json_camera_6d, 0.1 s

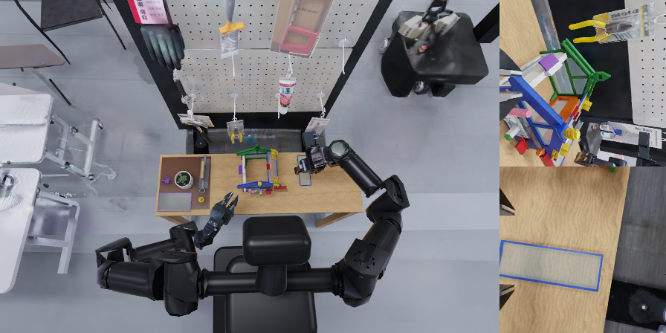R 258 20 1254, -4 28 96, 98 -16 9, 69. L -72 132 1169, 46 -68 58, 87 46 -16, 17. Camera 1354, 0 -32 -95
{"right": {"position": [0.258, 0.020, 1.254], "rotation": [-0.179, -0.947, 0.266, 0.983, -0.161, 0.089], "gripper": 0.069}, "left": {"position": [-0.072, 0.132, 1.169], "rotation": [0.156, -0.576, -0.802, 0.875, 0.458, -0.159], "gripper": 0.017}}

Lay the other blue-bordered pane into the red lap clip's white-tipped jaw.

{"right": {"position": [0.268, 0.029, 1.269], "rotation": [-0.094, -0.948, 0.306, 0.996, -0.086, 0.040], "gripper": 0.070}, "left": {"position": [-0.072, 0.132, 1.169], "rotation": [0.155, -0.575, -0.803, 0.875, 0.458, -0.159], "gripper": 0.017}}
